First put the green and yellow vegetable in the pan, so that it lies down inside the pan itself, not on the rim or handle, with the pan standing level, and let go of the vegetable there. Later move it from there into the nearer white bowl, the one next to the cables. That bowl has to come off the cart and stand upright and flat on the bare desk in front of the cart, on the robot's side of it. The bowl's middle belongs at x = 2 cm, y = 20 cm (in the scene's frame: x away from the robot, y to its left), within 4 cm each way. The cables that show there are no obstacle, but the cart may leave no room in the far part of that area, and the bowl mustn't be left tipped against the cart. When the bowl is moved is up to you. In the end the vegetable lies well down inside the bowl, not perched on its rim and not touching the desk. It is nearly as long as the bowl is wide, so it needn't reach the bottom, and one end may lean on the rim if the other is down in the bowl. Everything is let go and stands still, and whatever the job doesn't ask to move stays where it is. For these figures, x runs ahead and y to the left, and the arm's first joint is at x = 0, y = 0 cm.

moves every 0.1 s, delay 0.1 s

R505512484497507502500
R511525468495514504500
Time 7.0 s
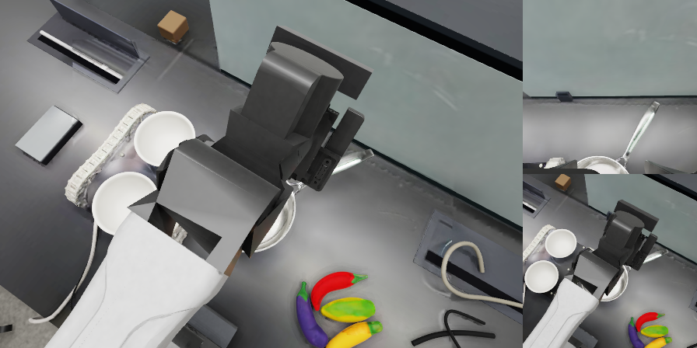C571 R510600295536567565587501451074

R514540451492522506495
R517555440489527509495
R517560438488529511500
R517560437489530512500
R515558436490529513495
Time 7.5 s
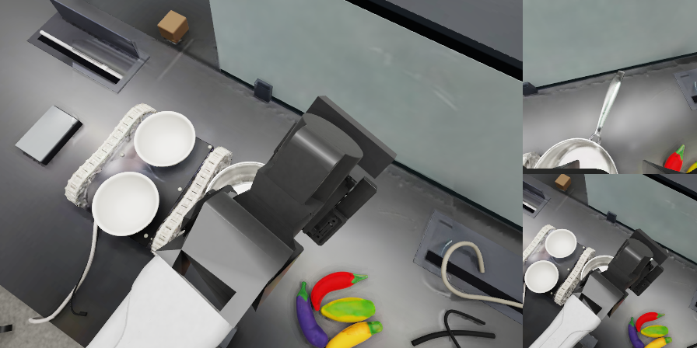C571 R518614276548575546568502426069

R513556437491529513495
R512555438493529513500
R511556439493528513500
R509559439494528515495
R507561440494527517494
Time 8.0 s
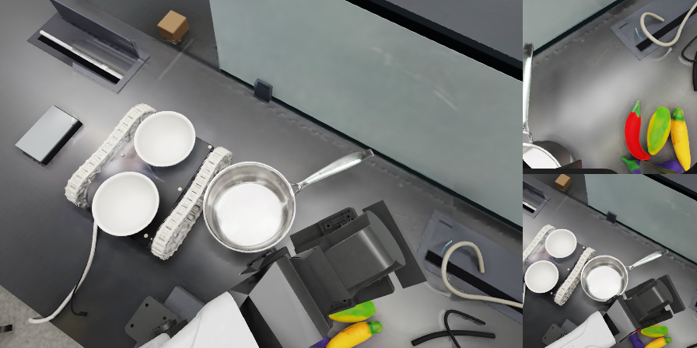C571 R528630252551583521533503406060

R502556447495523516500
R498550456497519515500
R492536473498512512500
R488526487499506509500
R486519496500502507500
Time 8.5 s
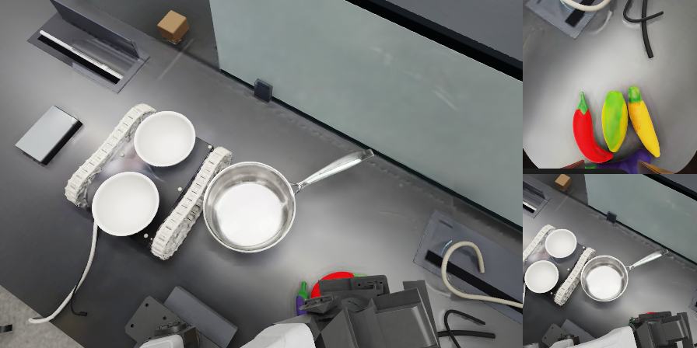C571 R533642237545589506511502401058

R486518497500502507500
R486518497500502507500
R486518496500502507500
R488515497500502506500
R493508498500501503500
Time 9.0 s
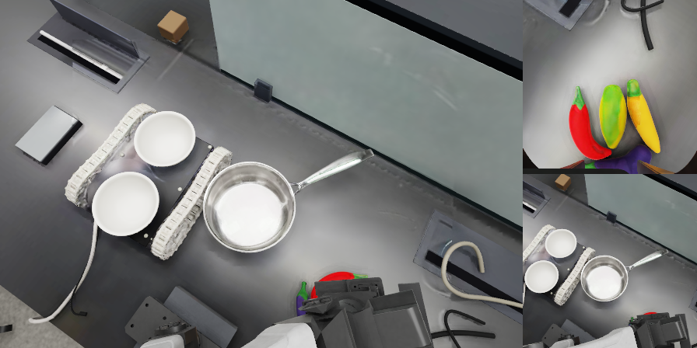C571 R530646236541591505509501400058

R497503500
hold
hold
hold
R514505501500500500495
R527510502500499500495
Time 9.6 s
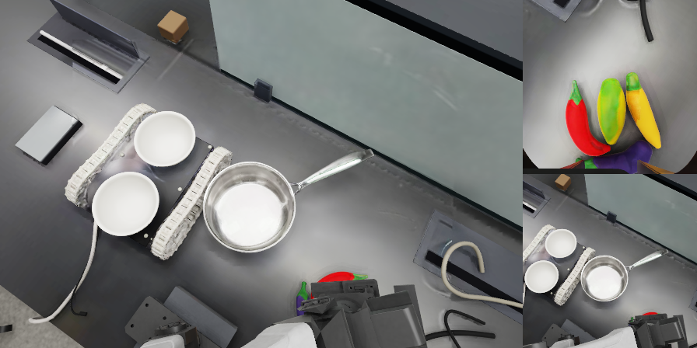C571 R530647236540591505508502400055

R541514502500499501494
R555508504501498498500
R545504505501497495500
R526504504500496495500
R510506502500496497500
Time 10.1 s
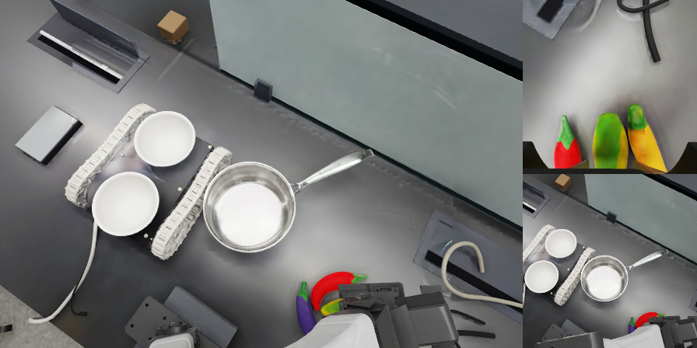C571 R542655237538592505507502400048

R506510502500497498500
R499515501
R495519499499498502500
R495513499499498502500
R498506500
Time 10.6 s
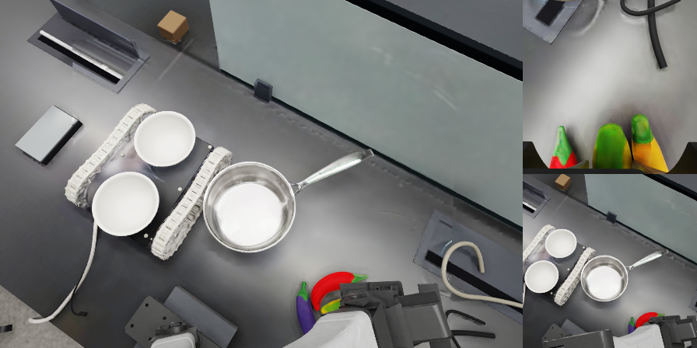C571 R543660237540591505507503400048

hold
hold
hold
R501500501499498500460
R501500500499498500460
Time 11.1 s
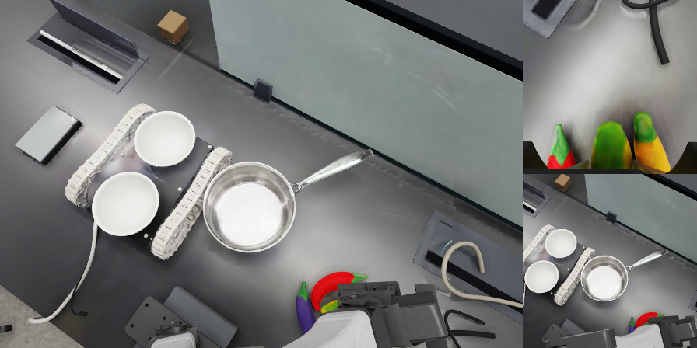C571 R543661237540592505508502400040

R501500500499498500461
R501500501500499500463
R502499501500499499463
R502499501500499499463
R493479501
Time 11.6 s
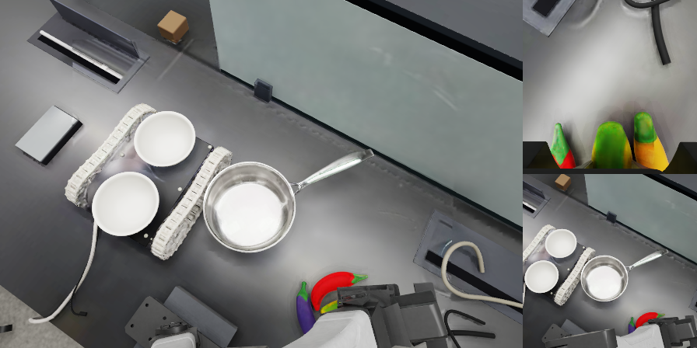C571 R543661237540592505509502400037

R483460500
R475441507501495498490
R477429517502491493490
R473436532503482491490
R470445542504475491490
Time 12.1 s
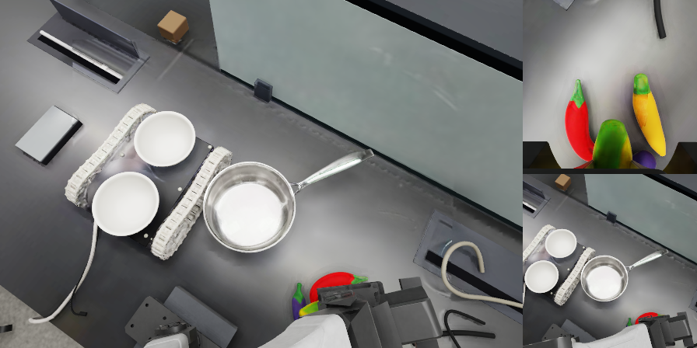C571 R528644239534594507519501402015

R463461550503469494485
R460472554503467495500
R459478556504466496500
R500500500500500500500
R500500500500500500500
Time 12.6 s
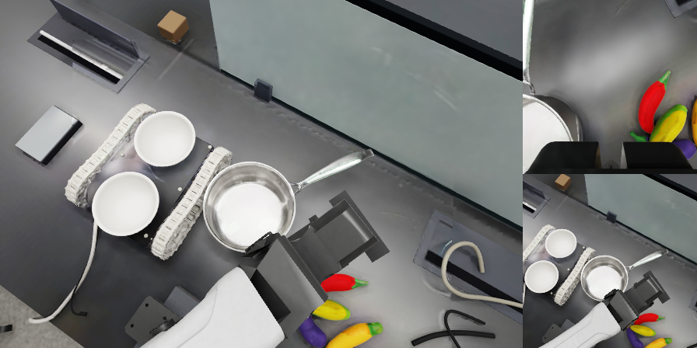C571 R512636258528593524557504418000

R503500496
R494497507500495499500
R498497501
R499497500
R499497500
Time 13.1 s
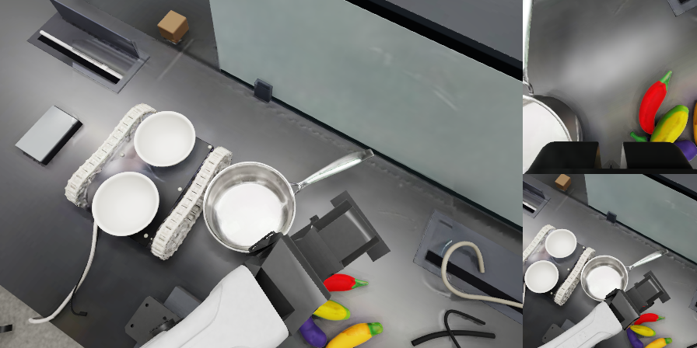C571 R514637256529593521555502416000

R502501491499512501514
R506505482498523503513
R509509475498532505524
R511512471497538506510
R511513471498539507519
R511512471498540506511
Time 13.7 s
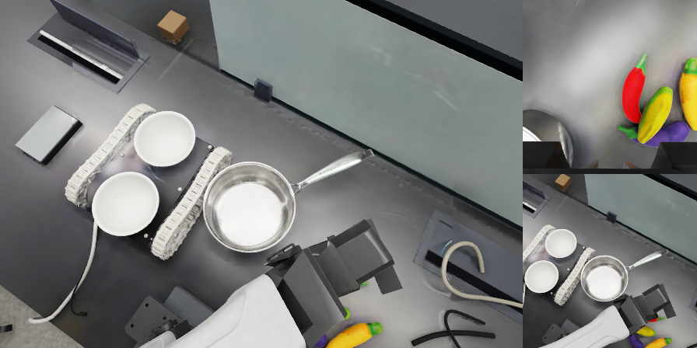C571 R516641249527596510525503403033

R512511471499540506518
R513510472500540506512
R511506482500529503506
R509500492500517500500
R508495499500509498500
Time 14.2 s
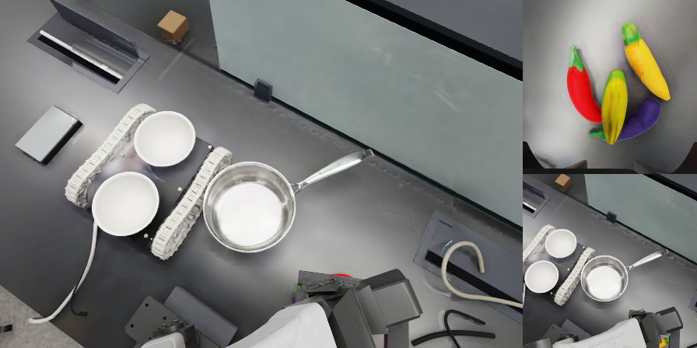C571 R518645241519598500485503401052

R508495498499506498500
R508495498499505498500
R508495498499504497500
R507496498499504498500
R504498498
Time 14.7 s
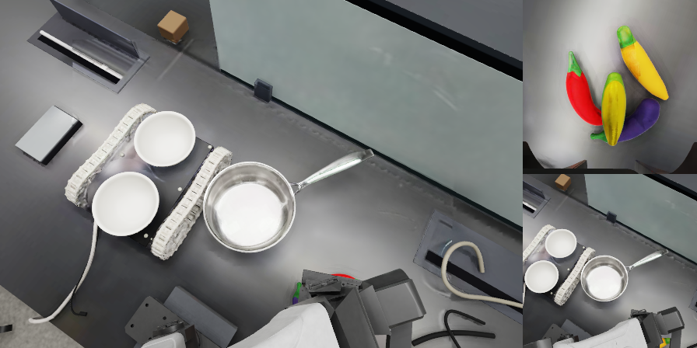C571 R520645241521598499481503402052

R503499499
hold
hold
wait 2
R523500492501500503495
R547500485502501506495
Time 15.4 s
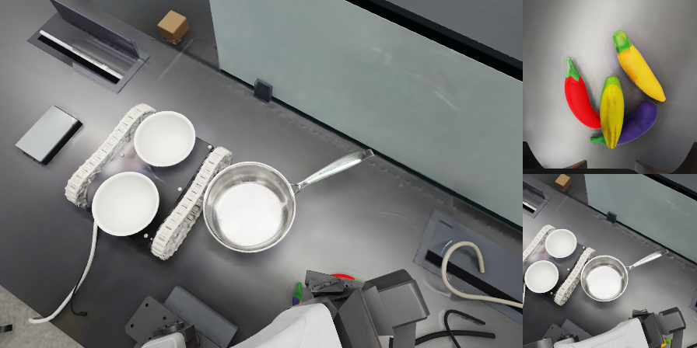C571 R522644240520598497477502403048

R541500489502499504500
R518500498502495502500
R500521504503494501500
R498544506503495501500
R492554505502496504500
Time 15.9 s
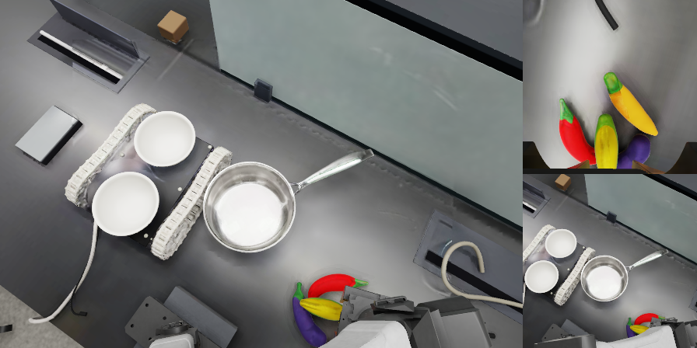C571 R538648236524597497475503403047

R478553503501496509500
R481533503502496507500
R485516504502496504500
R487508504502496503500
R488507504502496503500
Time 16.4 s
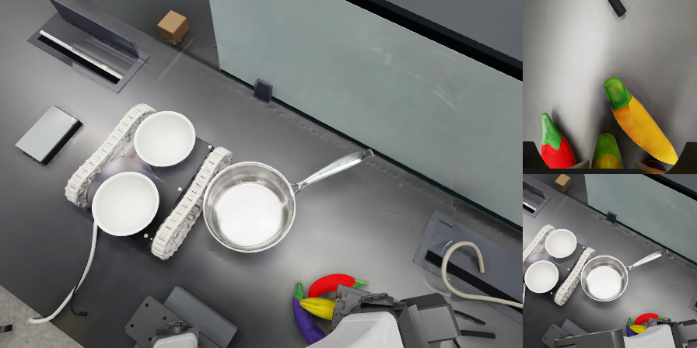C571 R536659236519598496475501403047

R487507504502497503500
R487507504502497503500
R490506503502497503500
R495502503502498501500
R498501502
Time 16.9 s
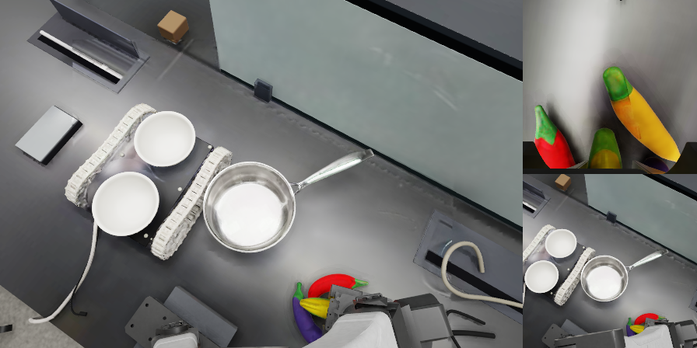C571 R533661236516599498477502403047

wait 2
R502498500
R502498500
R502498500
R502498500
R502498500
R502499500
R502499500
R501499500499500500460
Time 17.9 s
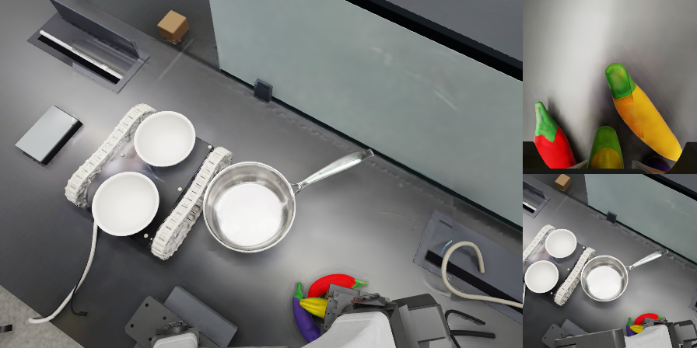C571 R532661236516599499477502403047

R501499500499500500460
R502499500499500500467
R502498500500500500472
R502499500500500500472
R502499500500500500472
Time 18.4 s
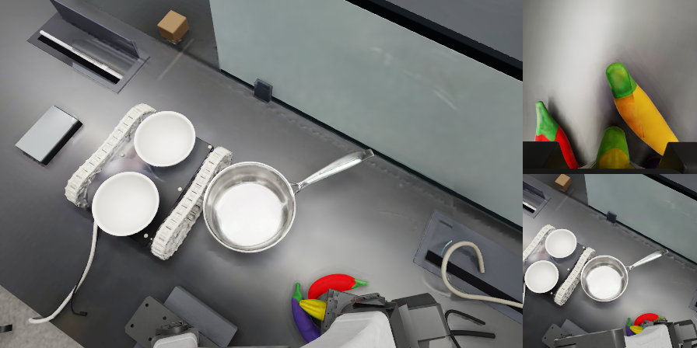C571 R532661236515599499477502403029

R501477501
R501454501
R501435510501495494490
R502426518501490489490
R486440533501479488490
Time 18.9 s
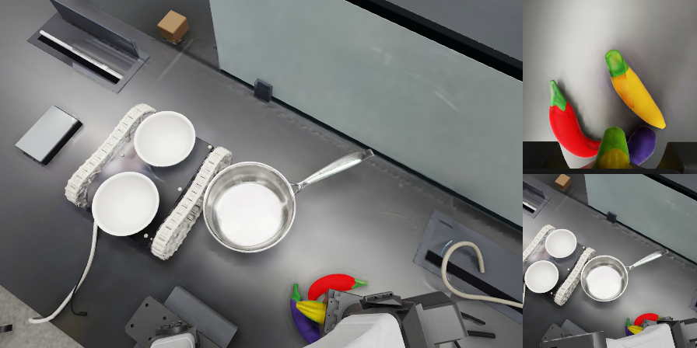C571 R528644239513599499482501402029

R473457542500472487490
R462478547500467489490
R456491545499467490490
R451503541498467492490
R453506541499468491490
